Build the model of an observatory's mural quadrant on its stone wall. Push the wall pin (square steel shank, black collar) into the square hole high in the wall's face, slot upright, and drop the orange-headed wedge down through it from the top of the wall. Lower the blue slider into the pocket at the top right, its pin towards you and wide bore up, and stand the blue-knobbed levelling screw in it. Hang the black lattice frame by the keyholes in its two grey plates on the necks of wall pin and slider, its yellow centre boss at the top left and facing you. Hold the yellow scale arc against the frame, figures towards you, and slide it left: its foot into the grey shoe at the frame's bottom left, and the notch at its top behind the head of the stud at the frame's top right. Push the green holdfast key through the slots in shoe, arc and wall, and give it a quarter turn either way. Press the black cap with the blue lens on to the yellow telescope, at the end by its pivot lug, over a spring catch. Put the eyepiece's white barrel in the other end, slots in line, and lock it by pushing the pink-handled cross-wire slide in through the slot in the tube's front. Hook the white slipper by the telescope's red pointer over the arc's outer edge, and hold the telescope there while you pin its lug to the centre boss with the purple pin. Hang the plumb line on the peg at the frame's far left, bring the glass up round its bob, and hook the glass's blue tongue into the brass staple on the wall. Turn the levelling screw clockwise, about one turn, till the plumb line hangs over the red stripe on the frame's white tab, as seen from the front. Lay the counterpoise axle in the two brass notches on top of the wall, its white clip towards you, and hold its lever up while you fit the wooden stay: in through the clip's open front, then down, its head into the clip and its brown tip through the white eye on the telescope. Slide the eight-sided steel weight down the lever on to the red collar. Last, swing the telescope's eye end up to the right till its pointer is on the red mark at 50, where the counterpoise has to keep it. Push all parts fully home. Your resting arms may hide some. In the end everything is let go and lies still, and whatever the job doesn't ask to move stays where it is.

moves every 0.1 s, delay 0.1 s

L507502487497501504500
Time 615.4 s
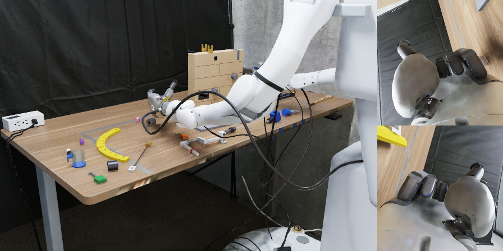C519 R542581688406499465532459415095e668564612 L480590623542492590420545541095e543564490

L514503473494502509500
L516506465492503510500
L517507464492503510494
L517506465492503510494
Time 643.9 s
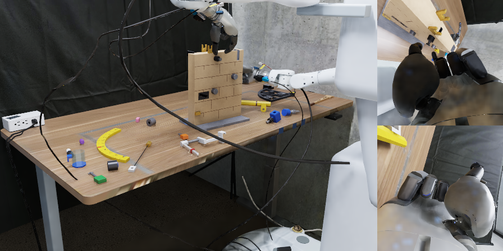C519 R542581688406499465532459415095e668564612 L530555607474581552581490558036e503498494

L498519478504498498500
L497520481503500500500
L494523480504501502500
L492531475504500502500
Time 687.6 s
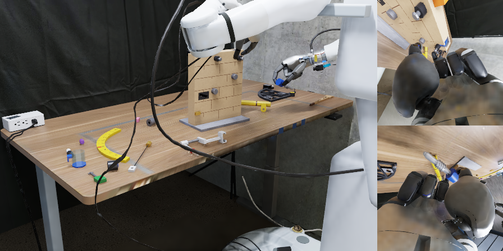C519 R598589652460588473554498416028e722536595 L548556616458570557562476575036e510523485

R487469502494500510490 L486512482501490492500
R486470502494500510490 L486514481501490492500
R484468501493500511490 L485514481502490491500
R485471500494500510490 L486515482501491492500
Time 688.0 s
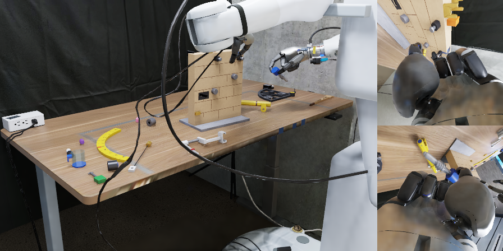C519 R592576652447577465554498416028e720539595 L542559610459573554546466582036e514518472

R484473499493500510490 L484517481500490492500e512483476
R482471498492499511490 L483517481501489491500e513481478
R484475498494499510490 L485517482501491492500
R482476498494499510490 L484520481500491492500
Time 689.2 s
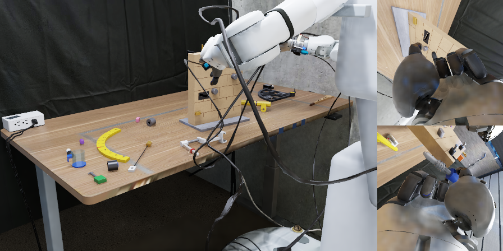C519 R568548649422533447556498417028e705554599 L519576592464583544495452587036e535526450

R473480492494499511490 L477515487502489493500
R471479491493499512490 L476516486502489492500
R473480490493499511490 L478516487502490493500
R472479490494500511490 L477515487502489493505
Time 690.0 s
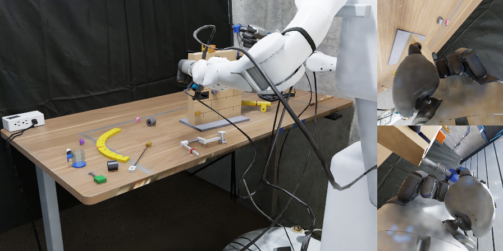C519 R548534642418500443557500418028e685566598 L500587582469587539459451577040e546536446

R500500501 L480514488501490493500
R500500501 L480513488502490493500
L474512486503487492500
L480510489502490494500
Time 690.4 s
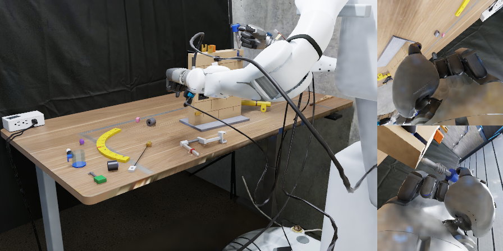C519 R548534642418500443557500418028e684567597 L491592577473589537441455567040e550540446

L480509490502490494500
L474511487503487492500
L480509489502490494500
L480508490502490494500
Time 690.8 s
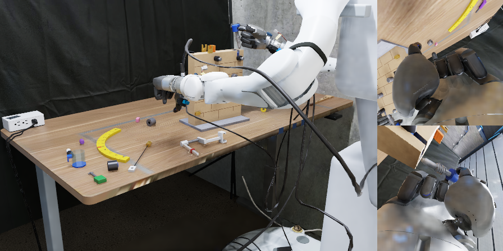C519 R548534642418500443557500418028e684567597 L482595572476590535428459556040e553544447

L474509488502487492500
L479507490501490494500
L480505492502491494500e506513509
L473507489503487492500e507516512
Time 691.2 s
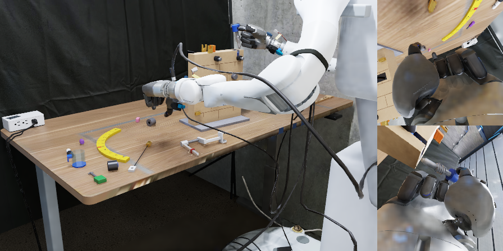C519 R548534642417500444556500417028e684567597 L474599568480592534417466544040e555548449

L477505491503489495500
L477503492502490496500
L472507490502487493500
L477506492502490494500
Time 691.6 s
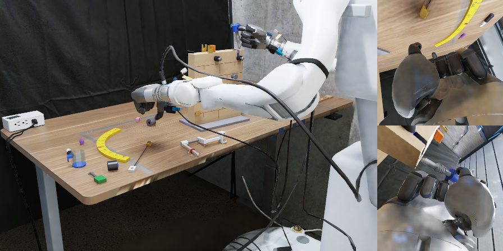C519 R548534642417500444556500417028e684567597 L463602563482593533408473527040e556553453

L478505494503491495500
L472507491502488493500
L475507492501489494500
L475504496502490495500
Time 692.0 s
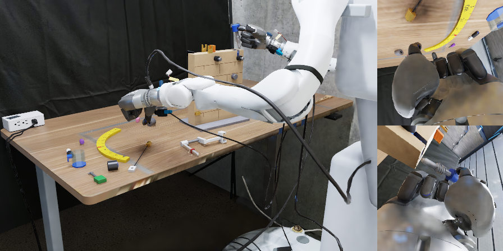C519 R548534642417500444556500417028e684567597 L454604559485593533403480512040e554556459

L471508494502488494500
L473507494502489495500
L473505496502490495500
L471507495502489494500
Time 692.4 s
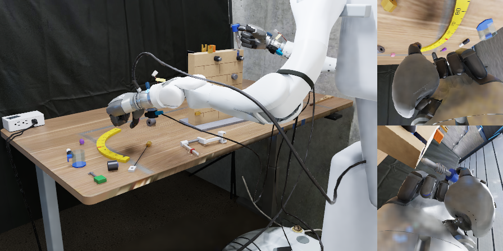C519 R548534642417500444556500417028e684567597 L442608555488594533401490494040e550559467

L471507495502489495500
L483503499501494498500
L487503500501496498505
L486504499501495497505
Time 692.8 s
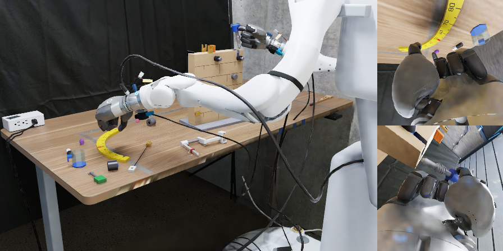C519 R548534642417500444556500417028e684567597 L435610554489594533401494485042e547561472

L486504498500495497500
L488502500500496498500
L490502500501497499500
L492502500501497499500
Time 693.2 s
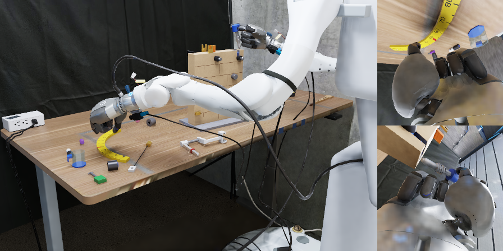C519 R548534642417500444556500417028e684567597 L430611553490594533402497479044e544561476

L493502500500497499500
L492502500500497499500
L493502500500498498500
L495502500
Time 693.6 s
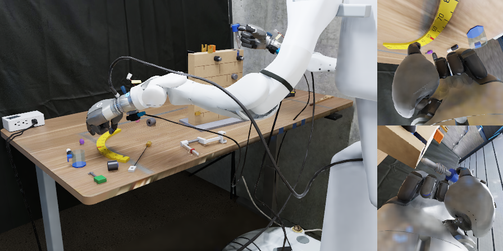C519 R548534642417500444556500417028e684567597 L428612552491594533403500475044e543561478

L497500501
hold
hold
hold
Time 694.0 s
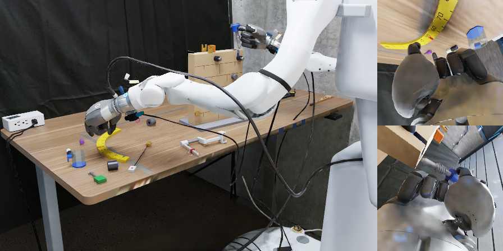C519 R548533642417498444556501417028e682568596 L427612552491594533403500475044e542561479

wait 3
R499499499498500506490
R498499499495500512490
R496502497493499513490
R496503496494499513490
R497502497497499508490
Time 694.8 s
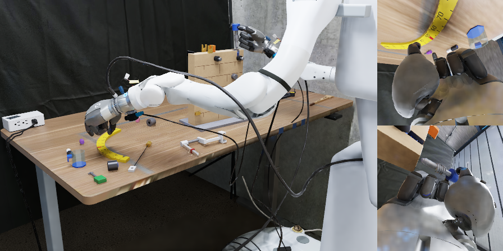C519 R548533642419481445555505417028e677570594 L427612552491594533403500475044e542561479

R497502498
hold
R499499498
R500500497
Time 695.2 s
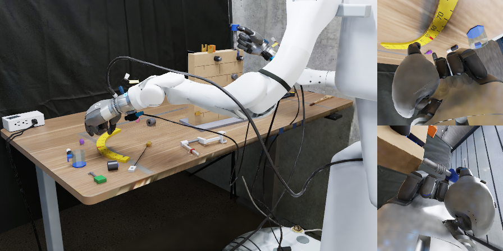C519 R547533642420478445556505417028e674571592 L427612552491594533403500475044e542561479

hold
hold
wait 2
R500504500
R500507500
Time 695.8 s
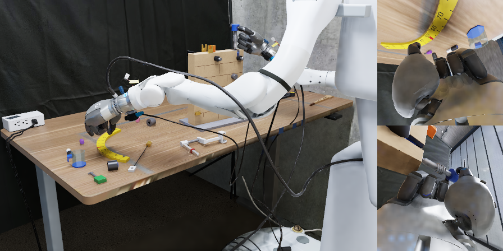C519 R547533642420478444556505417028e673571592 L427612552491594533403500475044e542561479

R499509500
R498511500
R498514500
R497517500
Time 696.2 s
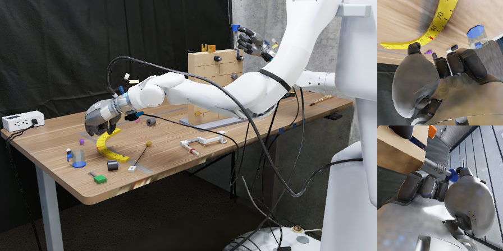C519 R548534642420477444556507417028e672572592 L427612552491594533403500475044e542561479

R496519500499500497490
R496522500498500497490
R496523500498500496490
R496525500498499495490
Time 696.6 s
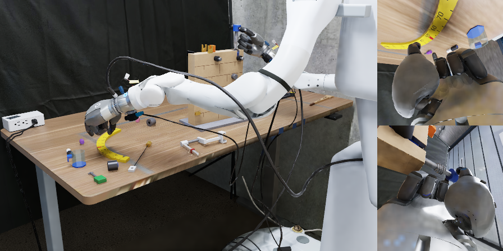C519 R549534641421475445555510417028e671572592 L427612552491594533403500475044e542561479

R494526500498499495490
R492527501498499494490
R493528501497500494490
R495530501497500494490
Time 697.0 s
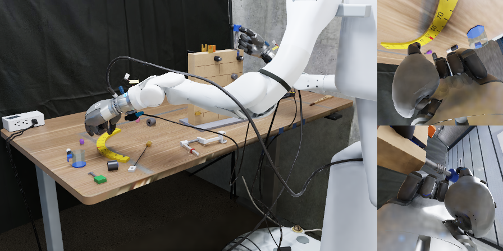C519 R549534641421475444555511417028e670572592 L427612552491594533403500475044e542561479

R494531501497499493490
R493532501497499493490
R500500500500500500490
R500500500
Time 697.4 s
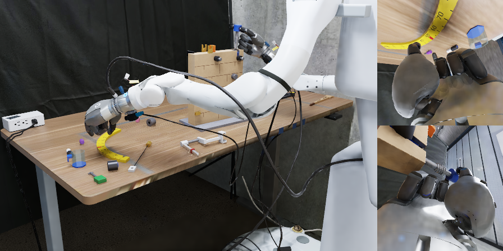C519 R549534641421474444555512417028e670572592 L427612552491594533403500475044e542561479

R501500500
hold
R498500500499499496490
R495500502498499493490
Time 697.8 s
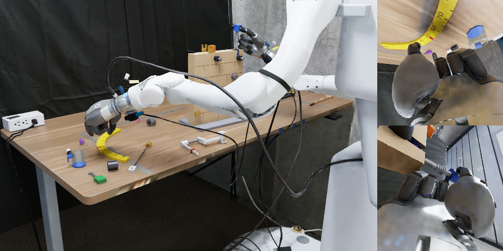C519 R549533641421475444556510418028e671572591 L427612552491594533403500475044e542561479

R494499503497500492490
R497499502498500496490
hold
hold
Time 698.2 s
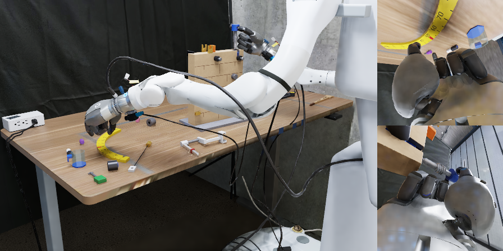C519 R547533641420479444557504418028e674571592 L427612552491594533403500475044e542561479

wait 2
R500504502
R500507502500501501490
R500509501
R498511499500499501490
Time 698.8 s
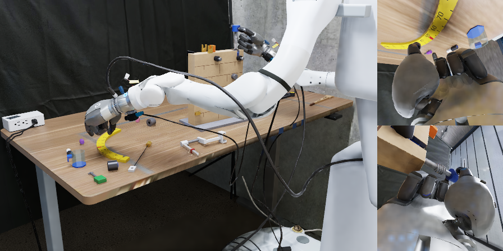C519 R548534642420477445556506417028e673571592 L427612552491594533403500475044e542561479

R497514499
R496516500
R495519500499500497490
R495522500498500497490
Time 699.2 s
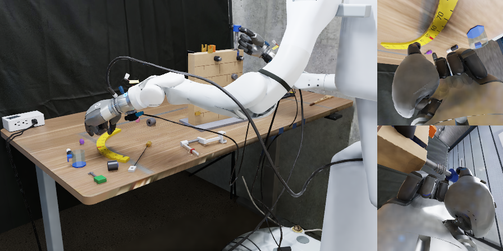C519 R549534642421475444556510417028e671572592 L427612552491594533403500475044e542561479

R495523500498500496490
R495524500498499495490
R493525500498499495490
R491526500497499494490
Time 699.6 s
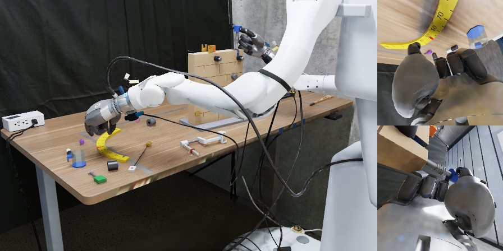C519 R550535643421474444555511417028e670572592 L427612552491594533403500475044e542561479

R492525498497499494490
R494526497497499494490
R493528497497498494490
R492529497497498494490
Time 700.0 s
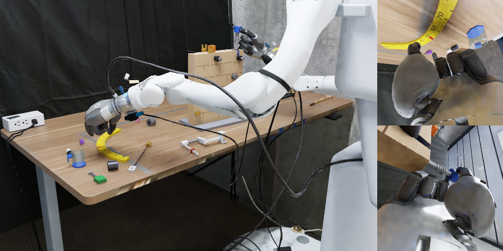C519 R550535643421474445554511417028e670572592 L427612552491594533403500475044e542561479

R492529496498498494490
R500500500500500500490
R500500500500500500490
R500498498
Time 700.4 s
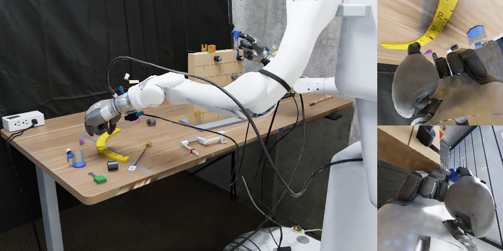C519 R550538643420475445555509417028e670572592 L427612552491594533403500475044e542561479

hold
R498497498
R496493497500499499490
R495490496499499498490
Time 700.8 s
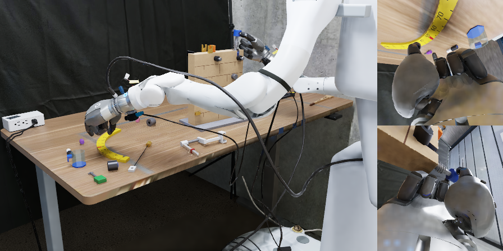C519 R549539644420476445555507417028e671572592 L427612552491594533403500475044e542561479

R495487494
R495485492501498500490
R494482490501497500490
R495483490501497501490
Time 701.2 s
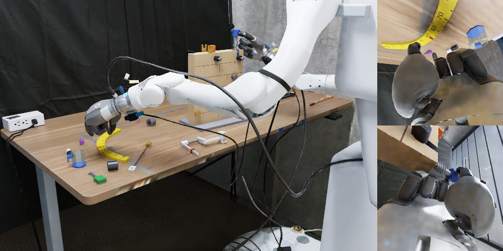C519 R549538644419477446555505417028e673571592 L427612552491594533403500475044e542561479

R500500500500500500490
R500500500500500500490
R498501499
hold
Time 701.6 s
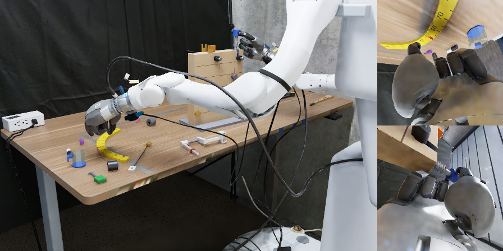C519 R549539644419478445555503417028e673571592 L427612552491594533403500475044e542561479

hold
hold
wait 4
R499495497502500498490
R497490495504500496490
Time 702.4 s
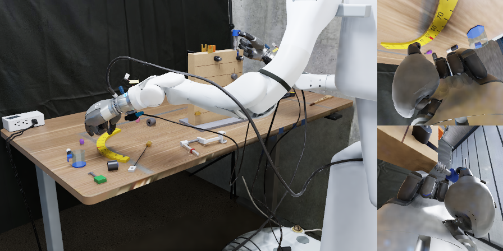C519 R548538644419479445556503417028e674571592 L427612552491594533403500475044e542561479

R497486494505500496490
R498484493506500497490
R499488494504500499490
R500491496
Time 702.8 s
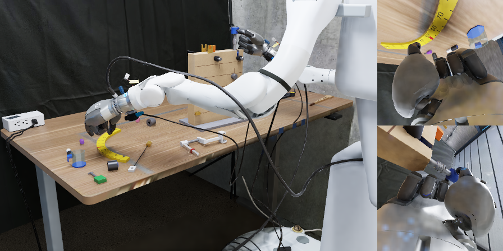C519 R547534642419486444556506417028e676570594 L427612552491594533403500475044e542561479

hold
hold
hold
R500503501
R500506501
